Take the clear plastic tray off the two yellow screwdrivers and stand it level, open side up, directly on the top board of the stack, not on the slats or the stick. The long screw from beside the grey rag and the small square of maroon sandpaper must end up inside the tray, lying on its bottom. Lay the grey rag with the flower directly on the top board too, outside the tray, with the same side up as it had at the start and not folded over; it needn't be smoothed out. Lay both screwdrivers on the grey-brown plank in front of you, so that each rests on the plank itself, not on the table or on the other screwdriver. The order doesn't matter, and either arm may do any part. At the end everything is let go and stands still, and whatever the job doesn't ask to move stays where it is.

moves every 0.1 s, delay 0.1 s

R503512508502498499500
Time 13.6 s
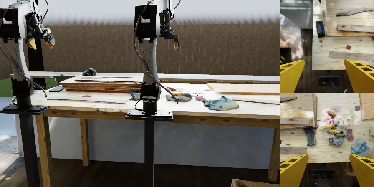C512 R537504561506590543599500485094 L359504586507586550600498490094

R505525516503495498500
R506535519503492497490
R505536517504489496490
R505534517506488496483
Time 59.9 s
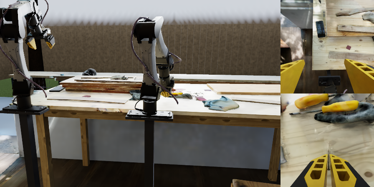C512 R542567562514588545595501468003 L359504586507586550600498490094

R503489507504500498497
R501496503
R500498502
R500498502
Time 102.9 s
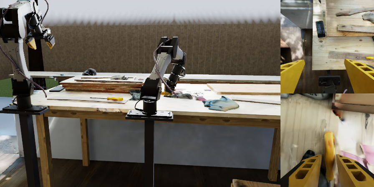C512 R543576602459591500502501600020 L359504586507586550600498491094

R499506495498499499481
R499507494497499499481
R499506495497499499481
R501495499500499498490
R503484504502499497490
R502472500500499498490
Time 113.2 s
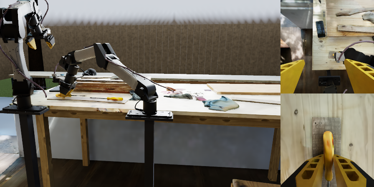C512 R390573575463593504518503598020 L359504586507586550600498491094

R499499502
hold
hold
hold
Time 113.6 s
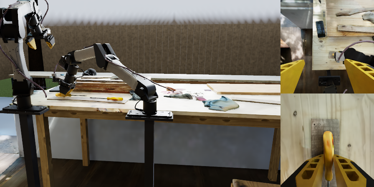C512 R389572575463593505519502598020 L359504586507586550600498491094

R500500499500500500516
R500500499500500500516
R500501499500500500513
hold
R502501499
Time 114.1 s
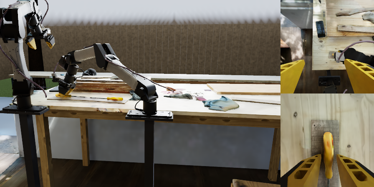C512 R389572575462592506519502598034 L359504586507586550600498491094

R502501499
R503489498
R504476497
R508465495
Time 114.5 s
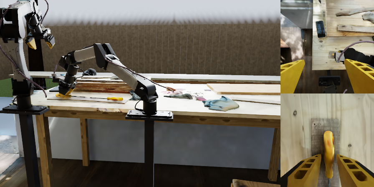C512 R390572574464593504519503598034 L359504586507586550600498491094

R508455495502500503500
R515451491502500503500
R519445489503500504500
R521446488503500504500
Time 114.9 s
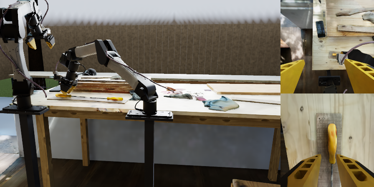C512 R395565571467594502519504598034 L359504586507586550600498491094

R522451488503500504500
R515464493503500504500
R508476498502500503500
R503484501502500503500
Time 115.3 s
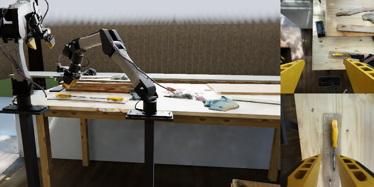C512 R400555567464593504519503598034 L359504586507586550600498491094

R502487501
R502486501
R501484502502500503500
R501485502502500502500
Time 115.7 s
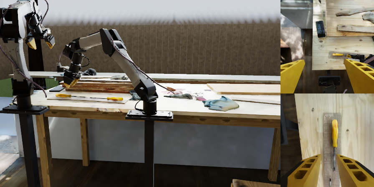C512 R400556567465593504519503598034 L359504586507586550600498491094

R501488501
R501493501
R501498501
R500499500
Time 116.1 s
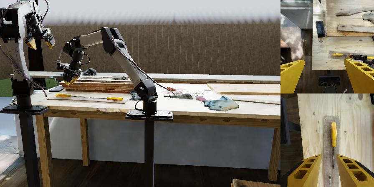C512 R400552567463593505519502598034 L359504586507586550600498491094

hold
hold
hold
hold
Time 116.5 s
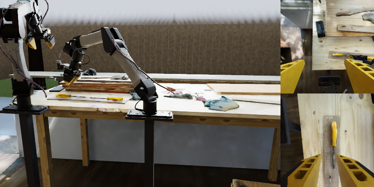C512 R400552567463593505519502598034 L359504586507586550600498491094

R499499501
R499499501
hold
hold
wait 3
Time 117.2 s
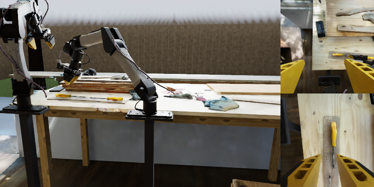C512 R400552567463593505519502598034 L359504586507586550600498491094

done
